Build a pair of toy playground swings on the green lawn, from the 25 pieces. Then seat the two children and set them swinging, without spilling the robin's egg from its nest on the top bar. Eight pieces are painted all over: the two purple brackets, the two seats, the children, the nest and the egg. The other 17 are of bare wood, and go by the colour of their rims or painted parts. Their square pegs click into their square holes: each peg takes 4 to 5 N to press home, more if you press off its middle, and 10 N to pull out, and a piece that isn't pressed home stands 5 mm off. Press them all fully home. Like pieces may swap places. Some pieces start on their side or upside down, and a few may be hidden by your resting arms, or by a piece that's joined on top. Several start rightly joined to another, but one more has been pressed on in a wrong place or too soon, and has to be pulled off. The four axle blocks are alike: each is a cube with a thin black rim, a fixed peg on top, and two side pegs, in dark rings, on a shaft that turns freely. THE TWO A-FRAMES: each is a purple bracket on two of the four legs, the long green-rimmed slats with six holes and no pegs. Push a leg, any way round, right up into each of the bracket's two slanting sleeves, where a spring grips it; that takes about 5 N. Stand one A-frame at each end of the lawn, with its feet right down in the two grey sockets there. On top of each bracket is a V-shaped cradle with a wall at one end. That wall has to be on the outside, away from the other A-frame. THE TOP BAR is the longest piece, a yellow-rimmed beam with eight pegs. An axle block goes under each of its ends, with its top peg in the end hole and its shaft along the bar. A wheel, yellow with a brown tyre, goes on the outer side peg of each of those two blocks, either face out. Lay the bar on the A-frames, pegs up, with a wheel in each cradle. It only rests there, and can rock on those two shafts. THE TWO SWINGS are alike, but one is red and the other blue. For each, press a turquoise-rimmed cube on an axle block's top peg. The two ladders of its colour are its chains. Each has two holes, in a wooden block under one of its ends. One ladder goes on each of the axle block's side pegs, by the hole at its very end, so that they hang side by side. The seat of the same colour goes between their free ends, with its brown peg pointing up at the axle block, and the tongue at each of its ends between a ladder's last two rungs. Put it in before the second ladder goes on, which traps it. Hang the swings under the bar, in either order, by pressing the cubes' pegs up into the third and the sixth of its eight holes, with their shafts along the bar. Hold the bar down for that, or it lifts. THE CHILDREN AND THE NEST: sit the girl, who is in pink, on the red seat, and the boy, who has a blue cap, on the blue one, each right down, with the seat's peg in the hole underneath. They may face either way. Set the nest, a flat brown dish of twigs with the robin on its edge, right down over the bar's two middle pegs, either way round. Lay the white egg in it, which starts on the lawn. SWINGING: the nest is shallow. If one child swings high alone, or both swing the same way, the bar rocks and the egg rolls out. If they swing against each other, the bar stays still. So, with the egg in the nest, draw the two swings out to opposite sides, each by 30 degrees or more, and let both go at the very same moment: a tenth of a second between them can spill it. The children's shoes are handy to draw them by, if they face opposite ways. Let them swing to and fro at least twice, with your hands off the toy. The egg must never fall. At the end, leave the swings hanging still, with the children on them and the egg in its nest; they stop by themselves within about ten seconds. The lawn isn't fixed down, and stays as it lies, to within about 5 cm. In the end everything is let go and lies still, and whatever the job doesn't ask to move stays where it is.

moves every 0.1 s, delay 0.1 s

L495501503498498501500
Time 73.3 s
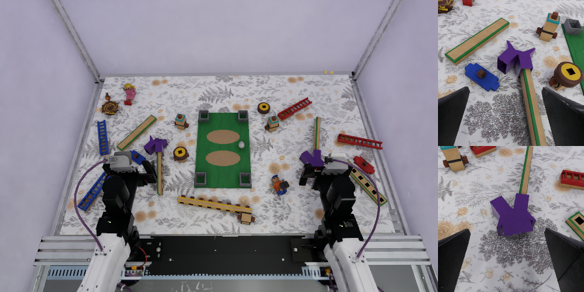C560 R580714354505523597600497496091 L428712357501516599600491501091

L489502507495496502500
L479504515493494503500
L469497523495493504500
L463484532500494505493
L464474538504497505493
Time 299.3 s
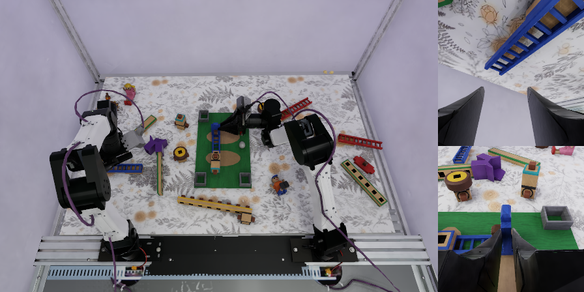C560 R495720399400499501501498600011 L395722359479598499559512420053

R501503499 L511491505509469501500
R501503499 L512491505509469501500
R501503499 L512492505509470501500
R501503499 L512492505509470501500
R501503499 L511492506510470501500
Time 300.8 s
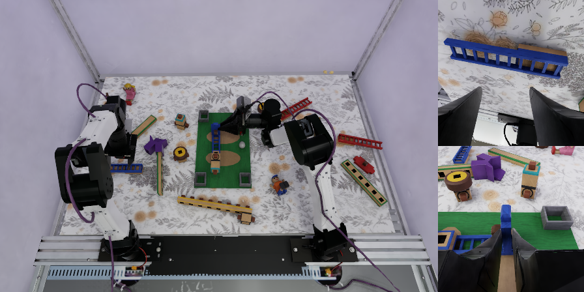C560 R495720399400499501501498600011 L409723359479598499597521510059

R501503499 L510492508510469503500
R501503499 L510492508510470503500
R501503499 L509492508510470503500
R501503499 L509492507510470503505
R501503499 L509492507510469503505
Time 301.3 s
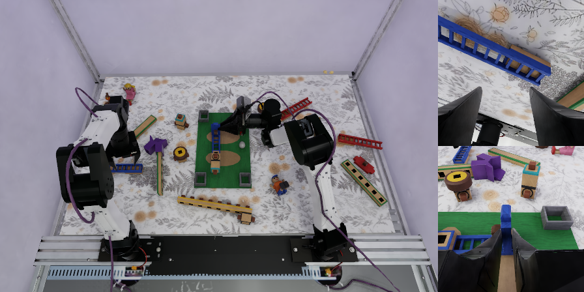C560 R495720399400499501501498600011 L413723359478598498588520543060

R501503499 L509492506510469503505
R501503499 L508492505510469503500
R501503499 L508491504510470503500
R500503499 L508491502510470503500
R501503499 L507491501510470504500
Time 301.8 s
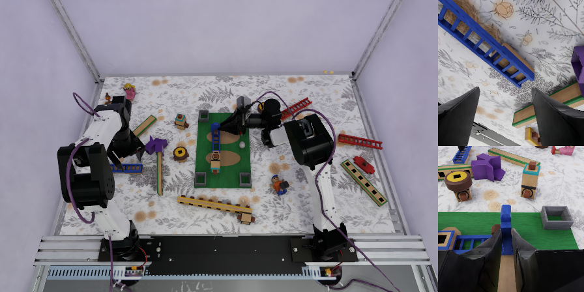C560 R495720399400499501501498600011 L417724361478598498568517571064

R501503499 L507491499509470504500
R501503499 L506492499509470504500
R501503499 L505492499509469503500
R501503499 L504492499509469503500
R501503499 L503492500509469503500
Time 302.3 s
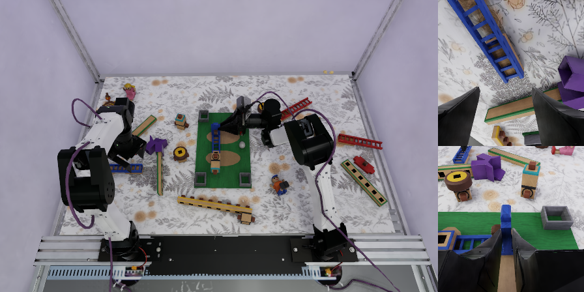C560 R495720399400499501501498600011 L420723361477597498540511591064

R501503499 L503492500509470504500
R501503499 L502492499509470504500
R501503499 L500492499508473504500
R501503499 L498492499507476503500
R501503499 L497492499505484503500
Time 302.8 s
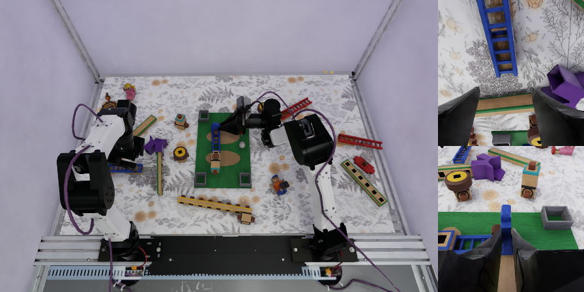C560 R495720399400499501501498600011 L422723361477597498510504599064

R501503499 L497493498503490503500
R501503499 L497493497502494503500
R500503499 L497493497502496503500
R501503499 L497493497502498503500
R501503499 L497493497502498503500
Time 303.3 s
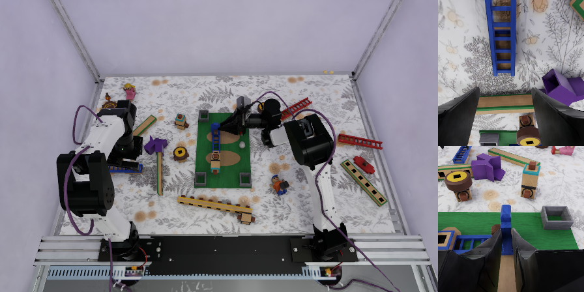C560 R495720399400499501501498600011 L422723362477597498502503600064

R501503499 L497493497502499503500
R501503499 L497492498502499503500
R501503499 L496493498502499503500
R501503499 L496493498502499503500
R501503499 L497492498502499503500
R501503499 L497493498502499503500
R501503499 L496493498502499503500
R501503499 L497492498502499503500
R501503499 L497493498502499503500
R500503499 L497492498502499503500
R501503499 L497492498502499503500
R501503499 L497492498502499503500
R501503499 L497492498502499503500
R501503499 L497493498502499503500
R501503499 L497493498501499503500
R501503499 L497496498
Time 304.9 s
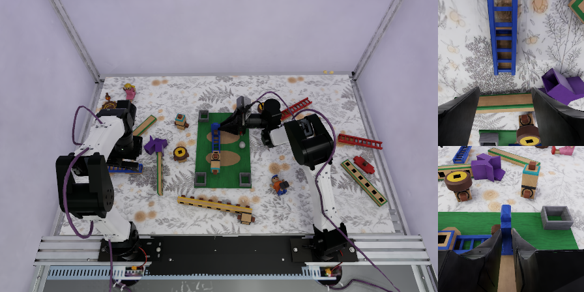C560 R495720399400499501501498600011 L422722361476597499501501600064

R501503499 L498499498
R501503499 L498499500
R501503499
R501503499
R501503499 L497506500
R501503499 L495513500501500503500
R501503499 L493521500501499503500
R500503499 L492524502501499503500
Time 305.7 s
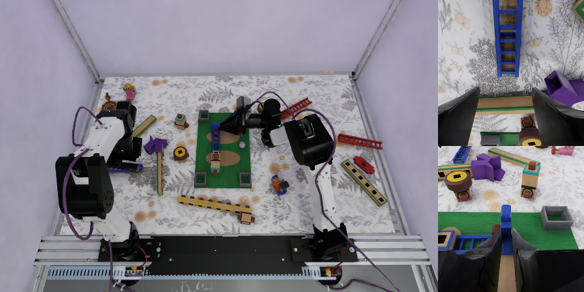C560 R495720399400499501501498600011 L421724359474597497501504600064

R501503499 L492521507503499502500
R501503499 L493517510503499502500
R501503499 L494516509503499501500
R500503499 L494515508
R501503499 L494515507
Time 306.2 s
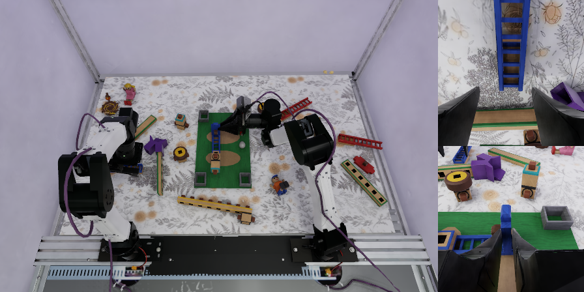C560 R495720399400499501501498600011 L420729359473596498501502600064

R501503499 L493515506
R501503499 L493513506
R501503499 L493513505
R501503499 L494512505
R501503499 L494510504
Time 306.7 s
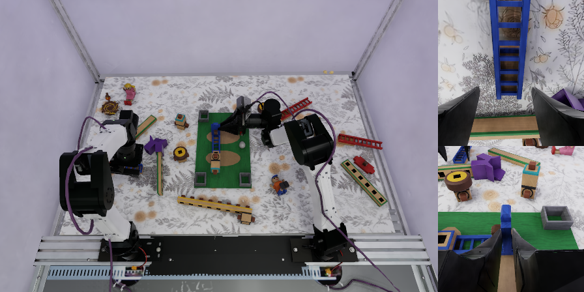C560 R495720399400499501501498600011 L420733360473596499500501600064

R501503499 L494508504
R501503499 L495506504
R501503499 L495506503
R501503499 L495506503
R501503499 L495506503
R501503499 L495506503
R501503499 L495506502
R501503499 L495506502
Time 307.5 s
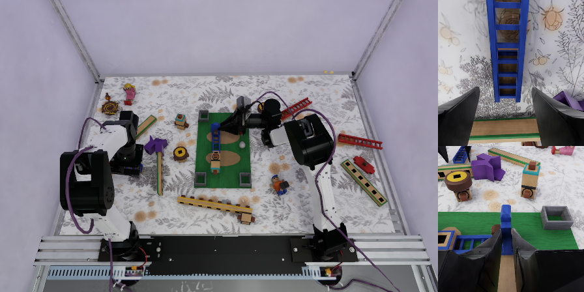C560 R495720399400499501501498600011 L420733360473596499500501600064

R501503499 L495505502
R501503499 L496504502
R501503499 L496504501
R501503499 L497504501
R501503499 L497504501
R501503499 L497503501
R501503499 L496503501
R501503499 L497503501
R501503499 L497503501
R501503499 L497503501
R501503499 L497503501
R501503499 L497503501
R501503499 L497503501
R501503499 L497502501
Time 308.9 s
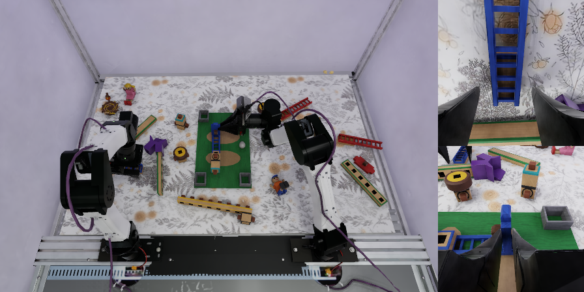C560 R495720399400499501501498600011 L419734361473596499499501600064

R501503499 L498501500
R501503499
R501503499
R501503499
R501503499 L501500500500501500460
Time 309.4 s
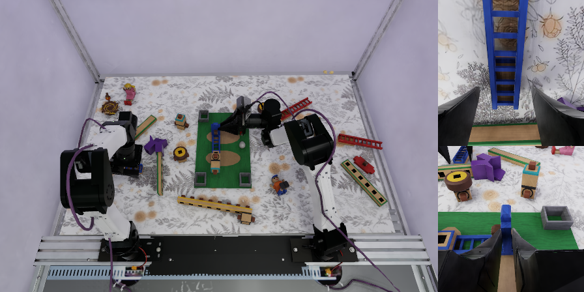C560 R495720399400499501501498600011 L418735361472596499499501600064

R501503499 L502500500500502500460
R501503499 L502500500500502500460
R501503499 L502500500500501500470
R501503499 L502500500500501500470
R500503499 L502500500500501500470
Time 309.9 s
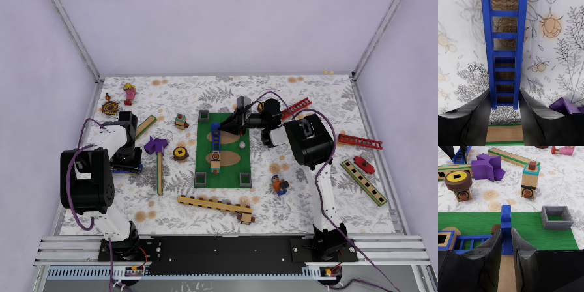C560 R495720399400499501501498600011 L418735361472596499500501600031

R501503499 L502500500
R501503499 L502500500
R501503499 L502500500
R501503499 L502500500
R501503499 L502500500
R501503499 L502499500
R501503499
R501503499
R501503499 L501492500
R501503499 L501485500
R501503499 L502472500500502500490
R501503499 L502459500500504500490
R501503499 L509451504501511500490
R501503499 L516450505502518500490
R501503499 L527457502500524500490
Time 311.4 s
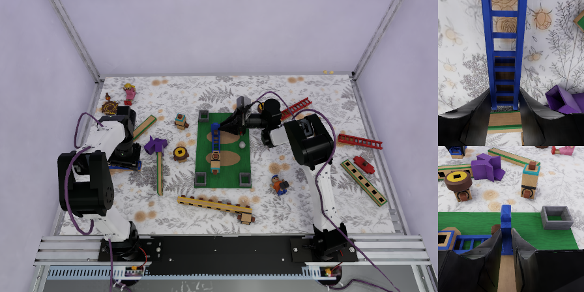C560 R495720399400499501501498600011 L420725362472596502508501600031

R501503499 L533463499499526499490
R501503499 L538466500499526499490
R501503499 L541467501500526498490
R501503499 L530473502501518498490
R501503499 L532475502501518498490
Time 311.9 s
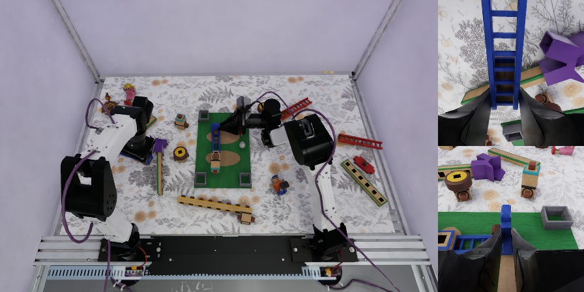C560 R495720399400499501501498600011 L434717363473596509540502592031

R501503499 L535476502500518497490
R501503499 L532478503500515497490
R501503499 L539479504500517497490
R501503499 L540483503499518497490
R501503499 L535485502499516497490
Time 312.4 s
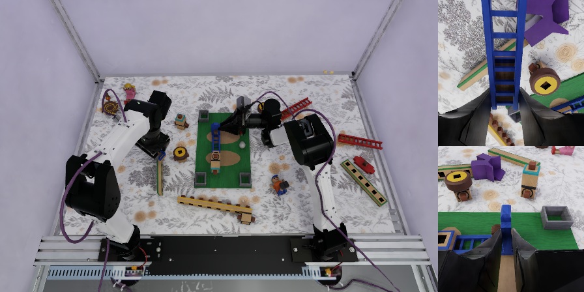C560 R495720399400499501501498600011 L445711364475596515558502581031

R501503499 L540483502499517496490
R501503499 L542482502499518496490
R501503499 L537483503499516496490
R501503499 L541484502499518496490
R501503499 L543484501498519496490
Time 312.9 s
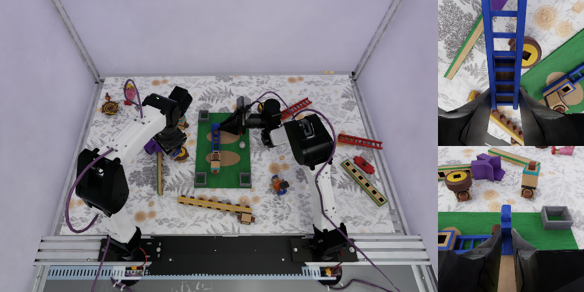C560 R495720399400499501501498600011 L459708365480596520575502566031

R501503499 L537485501498516496490
R501503499 L541485501498518496490
R501503499 L542485500498520496490
R501503499 L535486500498516496490
R501503499 L538488500498519496490
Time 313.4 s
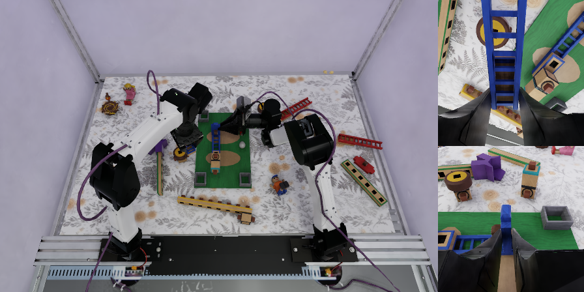C560 R495720399400499501501498600011 L474705367486596523588502548031

R501503499 L540489498498521497490
R501503499 L544490500498524496490
R501503499 L545492500498526496490
R501503499 L538500499498527496490
R501503499 L530505499498526496490
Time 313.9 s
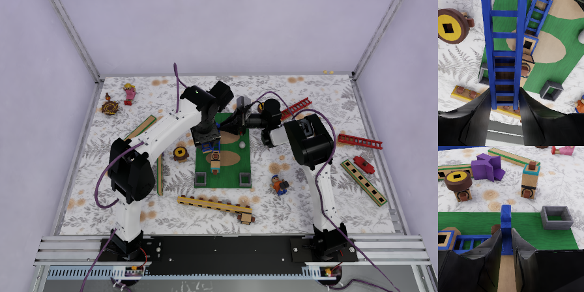C560 R495720399400499501501498600011 L487705368492597525598503522031

R501503499 L521504499499520496490
R501503499 L517506501500514495490
R501503499 L514508502500510495490
R501503499 L511509501499507495490
R501503499 L510508501500504495490
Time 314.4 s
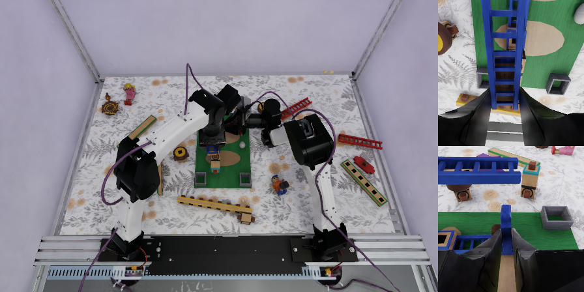C560 R495720399400499501501498600011 L490709367495597524600504504031

R501503499 L511507501500503495490
R501503499 L511507501500502495490
R501503499 L511504501500501494490
R501503499 L510505501500501494490
R501503499 L510506500500501495490
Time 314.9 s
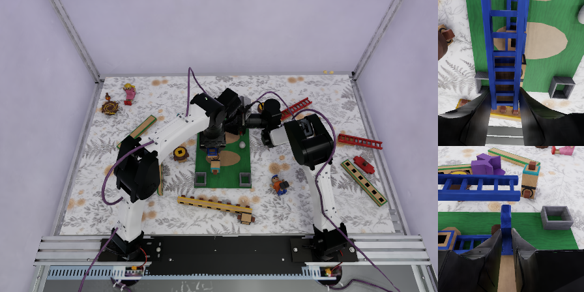C560 R495720399400499501501498600011 L490713367496597524600504503031

R501503499 L510503500500501495490
R501503499 L510499501501501494490
R501503499 L510497501501501494490
R501503499 L509496500500501495490
R501503499 L509495499500501495490
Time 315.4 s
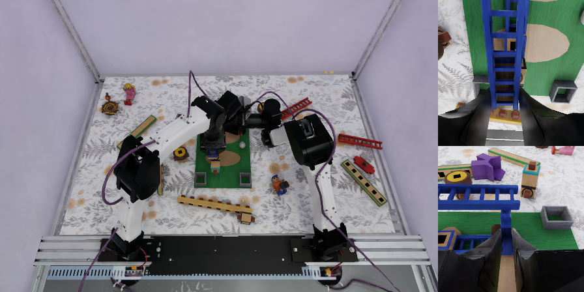C560 R495720399400499501501498600011 L490715367496597524600504503031

R501503499 L509494499500501495490
R501503499 L509494499500501495490
R501503499 L508494499500501495490
R501503499 L508494500500501495490
R501503499 L508494500500501495490
R501503499 L509494499500501495490
R501503499 L509494499500501495490
R501503499 L509494499500501495490
R501503499 L509494500500500495490
R501503499 L509494499500500495490
R501503499 L508494499500500495490
R501503499 L508495500500500495490
R501503499 L508495500500500495490
R501503499 L508495499500500495490
R501503499 L508494499500500496490
R501503499 L507494499500500496490
R501503499 L507495500500500496490
R501503499 L507494500500500496490
R501503499 L507494500500500496490
R501503499 L507494500500500496490
R501503499 L507494500500500496490
R501503499 L507494499500500496490
R501503499 L507494500500500496490
R501503499 L506495500501500496490
R501503499 L506495500501500496490
R501503499 L506495500500500497490
R501503499 L505495500
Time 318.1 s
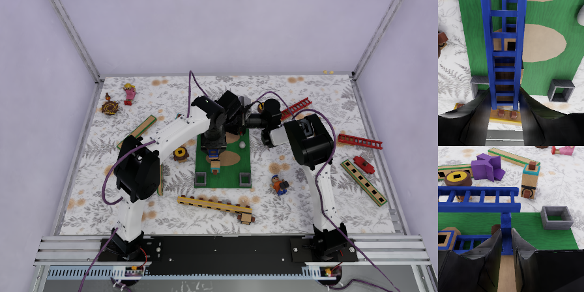C560 R495720399400499501501498600011 L491715367498597524600502502031

R501503499 L504495500
R501503499 L504495500
R501503499 L504495500
R501503499 L504495500
R501503499 L504495500
R501503499 L503495500
R501503499 L502496500
R501503499 L501497500
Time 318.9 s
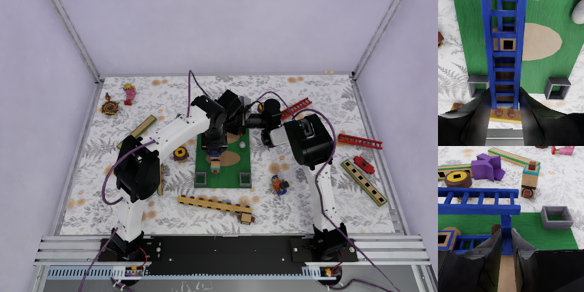C560 R495720399400499501501498600011 L492714367500597523600500502031

R501503499 L500498500
R501503499 L500498500
R501503499 L499498500
R501503499 L499498500
R501503499 L499499500
R501503499 L500500500501499500490
R501503499 L500502501
R501503499 L501504501502499500490
R501503499 L501505502503498500490
R501503499 L501506502503498500490
R501503499 L495509502502497502490
R501503499 L488511502501497504490
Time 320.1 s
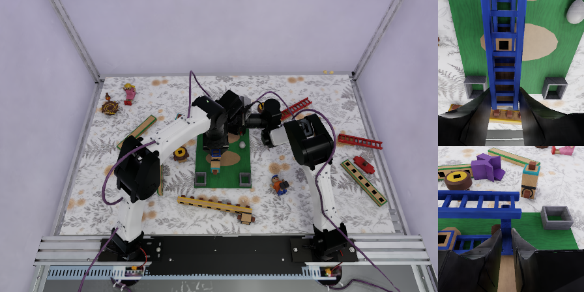C560 R495720399400499501501498600011 L493714367501597524600499501031

R501503499 L490512495498498504490
R501503499 L494511487496499504490
R501503499 L503507493499500500490
R501503499 L508505499501499497490
R501503499 L505504507504498497490
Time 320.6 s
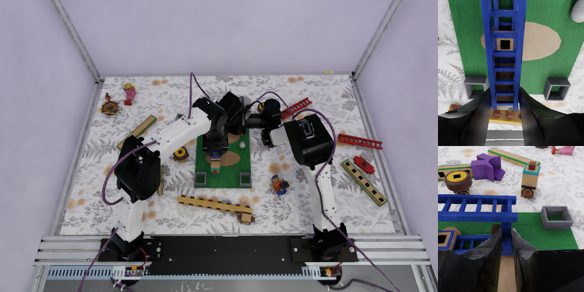C560 R495720399400499501501498600011 L493716366500597523600499502031

R501503499 L502503515506497498490
R501503499 L494505513505497501490
R501503499 L488506509504497504490
R501503499 L488507500500499505490
R501503499 L487509492497500506490
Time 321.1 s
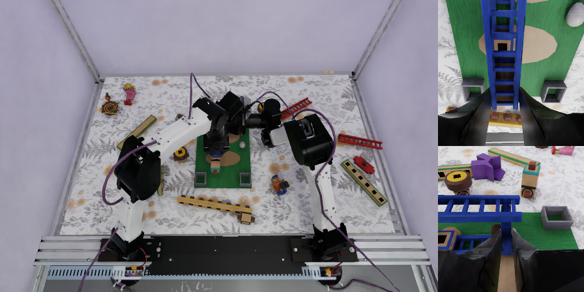C560 R495720399400499501501498600011 L494716368501597525600499503031

R501503499 L493508490497500504490
R501503499 L497508490497501502490
R501503499 L500506497499500500490
R501503499 L500505503501499499490
R501503499 L498504506502498500490
R501503499 L495504508503498501490
R501503499 L493505504502498502490
R501503499 L491506502501499503490
R501503499 L491506501501499503490
R501503499 L492507499500499503490
R501503499 L494507496499500503490
R501503499 L495507495
R501503499 L496507497500500502490
R501503499 L496506499
R501503499 L496505500
R501503499 L496504500501499501490
R501503499 L496504500
R501503499 L496504500
R501503499 L496504500
R501503499 L496504500
R501503499 L496504500
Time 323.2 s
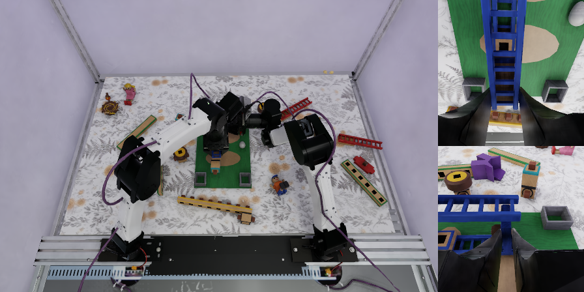C560 R495720399400499501501498600011 L493716367501597525600499503031

R501503499 L496504500
R501503499 L497504500
R501503499 L497504500
R501503499 L497504500
R501503499 L497504500
R501503499 L497504500
R501503499 L497504500
R501503499 L497504500
R501503499 L492505501
R501503499 L487505501
R501503499 L490507494496500502490
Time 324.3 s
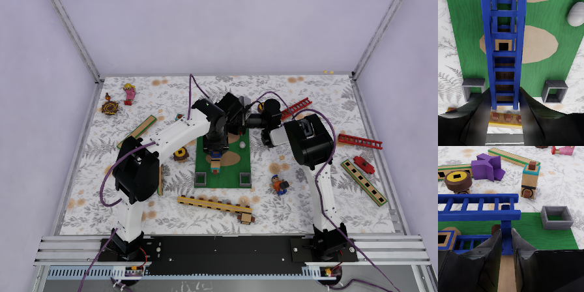C560 R495720399400499501501498600011 L493716367502596526600497503031

R501503499 L493509486493501503490
R501503499 L500507491494501501490
R501503499 L508505497497501497490
R501503499 L505504504500500498490
R501503499 L501503511502499498490
R501503499 L494504509501498501490
R501503499 L488506507500498504490
R501503499 L488507500497499505490
R501503499 L488509493495500505490
R501503499 L493508492494501503490
R501503499 L498507491494501502490
R501503499 L500506497496500500490
R501503499 L502505503498500499490
R501503499 L499504505499499500490
R501503499 L496505507500499501490
R501503499 L493506504499499502490
R501503499 L490507502498499503490
R501503499 L490507502497499503490
R501503499 L492507499497500503490
R501503499 L493507496496500503490
R501503499 L494507495496500503490
R501503499 L495507497496500502490
R501503499 L497506499497500502490
R501503499 L497506499497500502490
R501503499 L497505499
R501503499 L497505500
R501503499 L497505499
R501503499 L497505499
R501503499 L497505499
R501503499 L497505499
R501503499 L497505499
R501503499 L497504500
R501503499 L498504500
R501503499 L499498500499500500490
R501503499 L499492500500500500490
R501503499 L497492501
R501503499 L494492503
R501503499 L493492503499499500490
R501503499 L494492503
R501503499 L495493503
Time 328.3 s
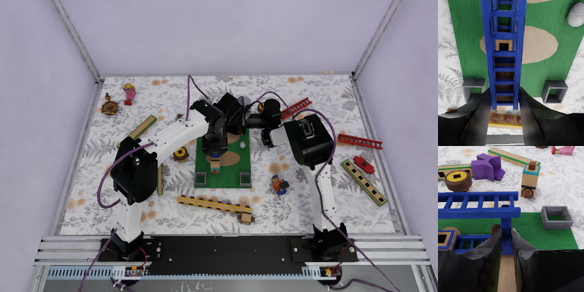C560 R495720399400499501501498600011 L492716367501596526600498503031

R501503499 L498493503
R501503499 L499493503
R501503499 L499493503
R501503499 L499493503
R501503499 L499493503
R501503499 L499493503
R501503499 L499494503
R501503499 L501494502
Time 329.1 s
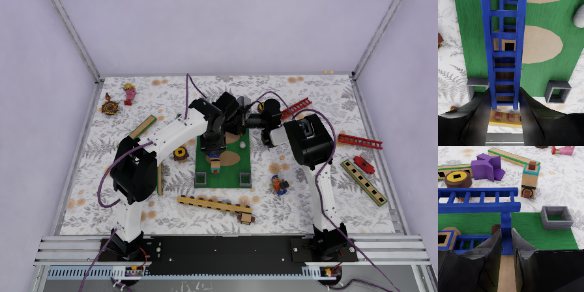C560 R495720399400499501501498600011 L491715367500597525600499504031

R501503499 L503496502
R501503499 L505496502
R501503499 L505496502
R501503499 L505496502502501498490
R501503499 L505496502
R501503499 L505496502
R501503499 L505496502
R501503499 L505496502
R501503499 L505496502
R501503499 L505496502
R501503499 L505496502
R501503499 L505497502
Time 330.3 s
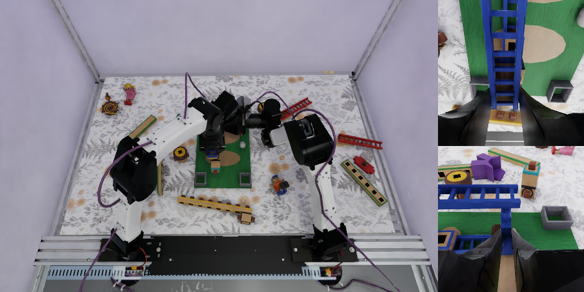C560 R495720399400499501501498600011 L490715367500597525600499504031

R501503499 L504497501
R501503499 L504497501
R501503499 L504498501
R501503499 L504498501
R501503499 L504497501
R501503499 L504498501
R501503499 L504497501
R501503499 L504498501
R501503499 L504498501
R501503499 L504497501
R501503499 L504498501
R501503499 L504497501
R501503499 L504497501
R501503499 L504498501
R501503499 L504498501
R501503499 L504497501
R501503499 L504497501
R501503499 L504497501
R501503499 L504497501
R501503499 L504497501
R501503499 L504498501
R501503499 L504498501
R501503499 L503498501
R501503499 L503498501
R501503499 L503498501
R501503499 L503498501
R501503499 L503498501
R501503499 L503498501
R501503499 L503498501
R501503499 L502498500
R501503499 L501498500
R501503499
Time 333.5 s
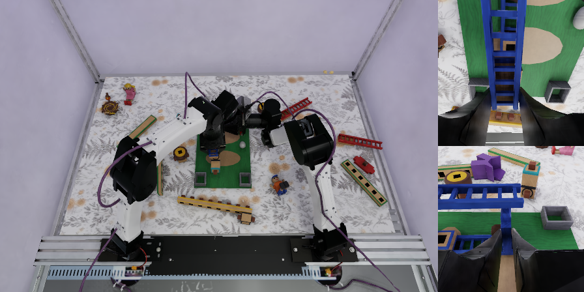C560 R495720399400499501501498600011 L491714368501597526600498504031

R501503499
R501503499
R501503499
R501503499
R501503499
R501503499 L502499499
R501503499 L503500498
R501503499 L504502498
R501503499 L505503498
R501503499 L505504497
R501503499 L504505497
R501503499 L502505498
R501503499 L501505498
R501503499 L500505498
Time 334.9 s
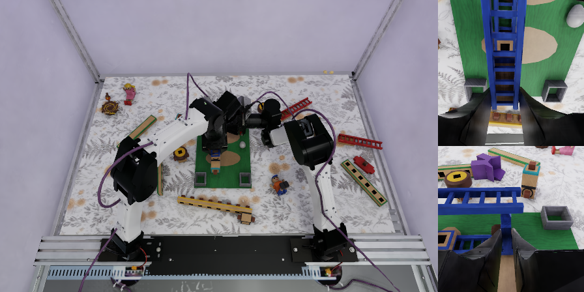C560 R495720399400499501501498600011 L493714368502596527600497502031

R501503499 L499505498
R501503499 L499505498
R501503499 L499505498
R501503499 L499505498
R501503499 L499505498
R501503499 L499505498
R501503499 L499505498
R501503499 L499505498
R501503499 L499505498
R501503499 L499505498
R501503499 L498504498
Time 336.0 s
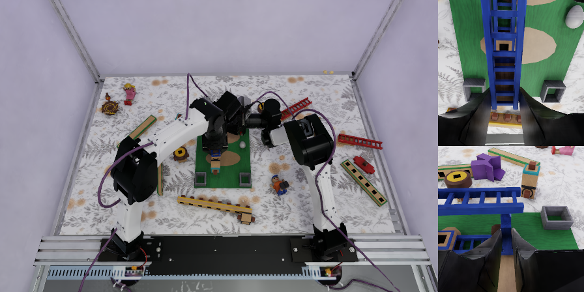C560 R495720399400499501501498600011 L493715368502596527600497504031

R501503499 L498504499
R501503499 L498503499
R501503499 L498503499
R501503499 L498503499
R501503499 L498503499
R501503499 L498503499
R501503499 L498503499
R501503499 L499502500
R501503499
R501503499
